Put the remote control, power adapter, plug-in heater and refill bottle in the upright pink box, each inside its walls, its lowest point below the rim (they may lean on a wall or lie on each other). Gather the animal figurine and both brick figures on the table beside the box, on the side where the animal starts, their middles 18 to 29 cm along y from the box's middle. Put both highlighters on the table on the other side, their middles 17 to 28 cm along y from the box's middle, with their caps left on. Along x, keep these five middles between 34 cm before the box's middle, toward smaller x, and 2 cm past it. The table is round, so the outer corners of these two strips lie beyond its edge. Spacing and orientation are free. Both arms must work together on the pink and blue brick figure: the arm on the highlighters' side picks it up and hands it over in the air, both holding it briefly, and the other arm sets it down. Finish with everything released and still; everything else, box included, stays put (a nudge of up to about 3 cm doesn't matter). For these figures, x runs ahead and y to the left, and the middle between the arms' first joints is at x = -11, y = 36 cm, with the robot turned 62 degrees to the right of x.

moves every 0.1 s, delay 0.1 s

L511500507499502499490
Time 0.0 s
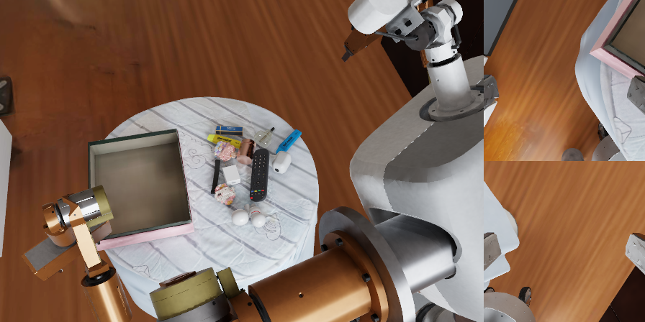C555 R583726503479595523575501566084e638723453 L411729347482596519574501568084e456724291

L521498516499504499490
L536498526498506499500
L547498532497507498500
L552498535497509498500
L552497536497509498500
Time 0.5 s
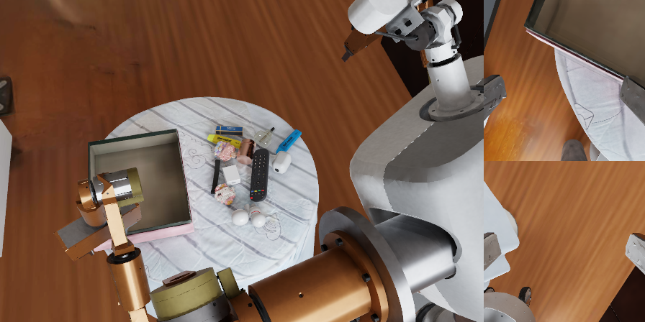C555 R583726503479595523575501566084e638723453 L431729359487598515581502558074e463724301

L551497535496508497500
L552497536496509497500
L553498536497509498500
L553498536497509498500
L553498536497508498500
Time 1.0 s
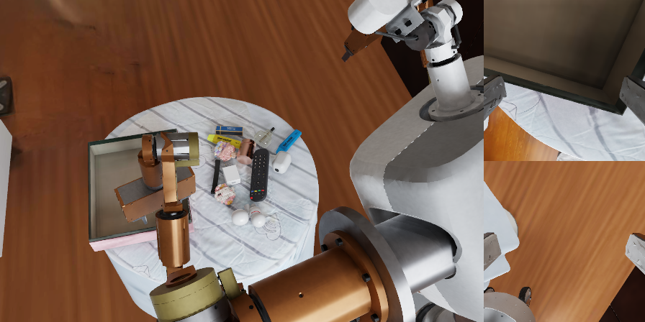C555 R583726503479595523575501566084e638723453 L460729376494600508590502545074e476721317

L553497536498506498500
L552499536498507498500
L551501535497507498500e512487524
L539503526497508497500e498489519
L525506518497509497500
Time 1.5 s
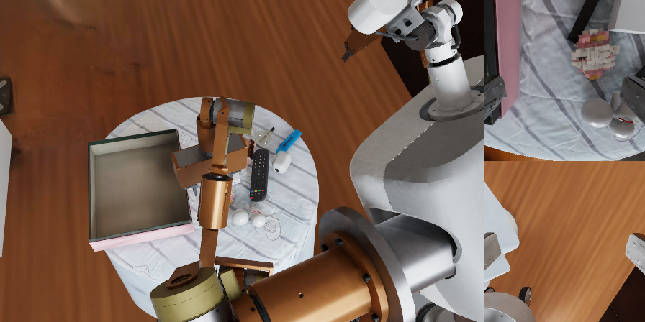C555 R583726503479595523575501566084e638723453 L487731392500600502595499532074e487716329

L511503510498505499500
L503499505
L500498503
L500498502
L500498502
L499498502
L499498502
L500498502
L500499502
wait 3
L503509499
L505518498500498500500
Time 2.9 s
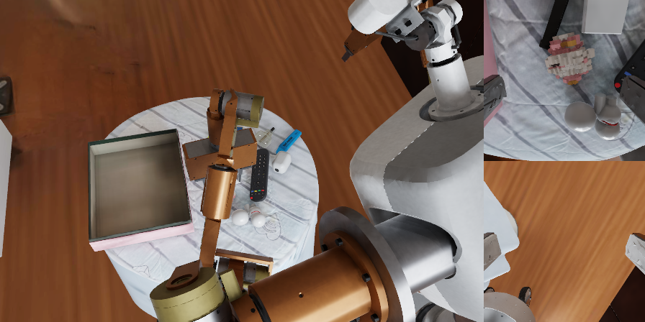C555 R583726503479595523575501566084e638723453 L489733395500600501596500529074e486715330

L505528498
L503534499e484509482
L501528498e479506486
L498519498
L499514499
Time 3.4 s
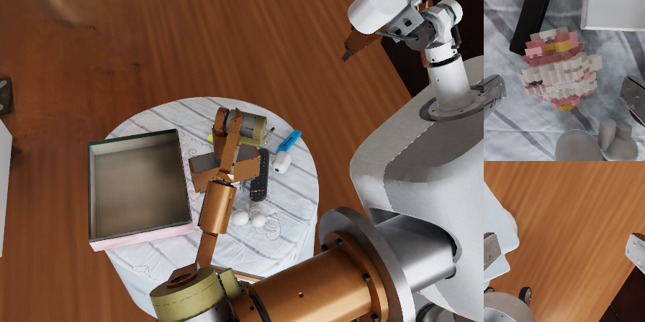C555 R583726503479595523575501566084e638723453 L490746394500600500595500530074e482718324

L500512500
L500507500500500500460e486500498
L500502500500500500460e484498500
L498500500500500500460
L500499500500500500460
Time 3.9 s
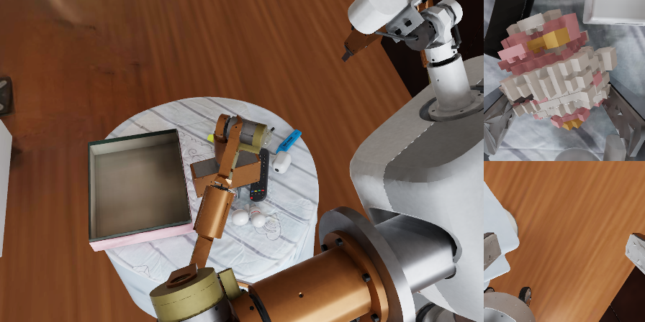C555 R583726503479595523575501566084e638723453 L491750394501600500595500530045e479719322

L500499500500500500460
L500500500500500500460
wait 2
L500487500500498500490
L500475500500496500490
L501467483501486500490
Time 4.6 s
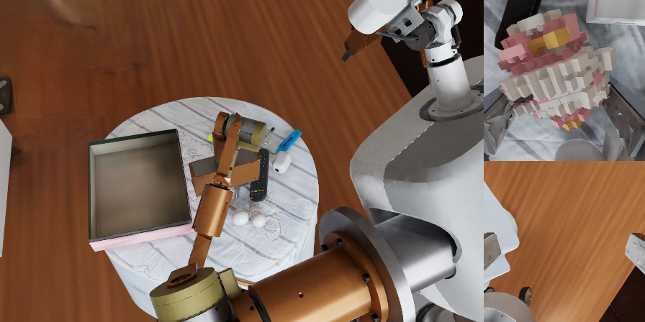C555 R583726503479595523575501566084e638723453 L490745393500600499595500533045e479719322

L502464465500477500490e509504494
L503479449500478500490e509512477
L502494441500482500490
L503513442499479500490
L503525449500477500490
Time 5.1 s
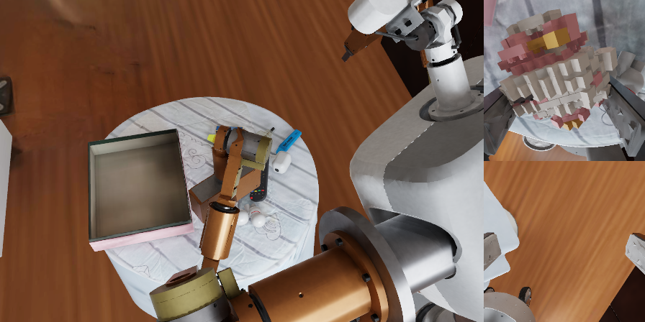C555 R583726503479595523575501566084e638723453 L491736369500600500574500567045e485723312

L502528469500482500490e506513454
L501527487499488500490e499507470
L500521496500495500490
L500515498
L500508499500500500524
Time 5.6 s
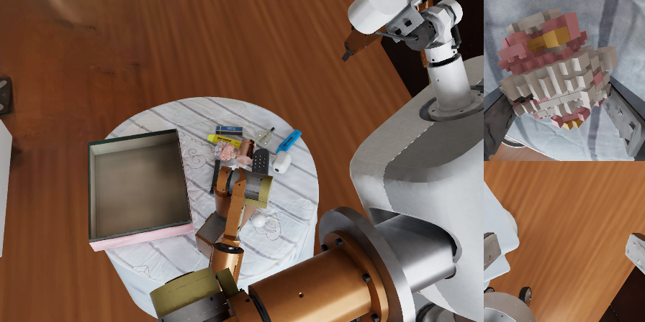C555 R583726503479595523575501566084e638723453 L492748361500600501560499580045e487728296

L500502499499500500524
L500500500500500500519
Le495500500
Le495500501
hold
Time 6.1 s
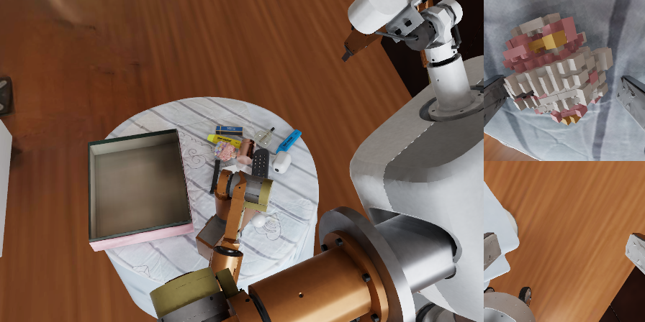C555 R583726503479595523575501566084e638723453 L492749360500600500560500580069e487728295

hold
hold
L500487500
L500475500500501500500
L500463504500513500500
L502456507500525500500
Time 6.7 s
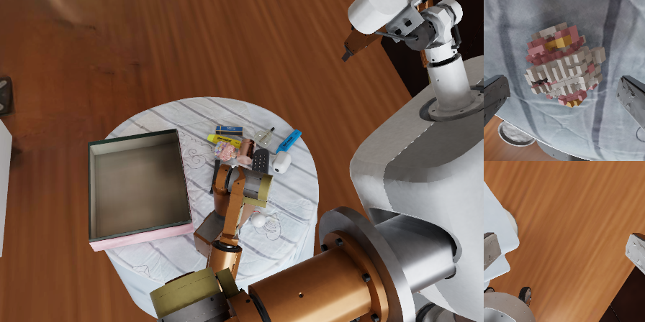C555 R583726503479595523575501566084e638723453 L491742360500600499563501578069e486727300

L509465526501529500500
L517477543501530500500
L521486553501525500500e484477550
L523493557500521500500e485474548
L522497558500518501500
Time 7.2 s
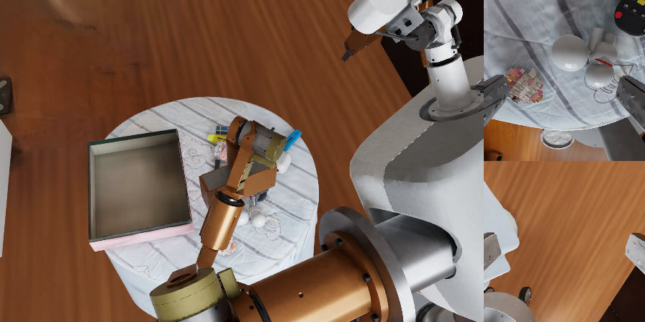C555 R583726503479595523575501566084e638723453 L499729378501600500593500538069e480717324

L523498558501517500500
L523501556500521500500
L522504554500524500500e488466539
L513505534501521500500e483475526
L504504515501517501500
